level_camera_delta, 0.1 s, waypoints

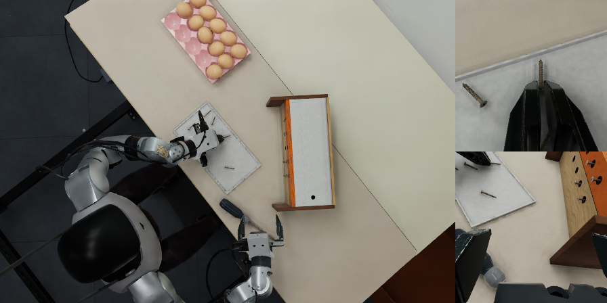R 85 1109 -136, 2 49 87, 99 -16 7, 82. L -21 1203 81, 74 61 29, 36 0 -93, 5. Camera 1221, 0 100 4, 100 0 0

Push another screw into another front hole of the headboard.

L541475490500512497495
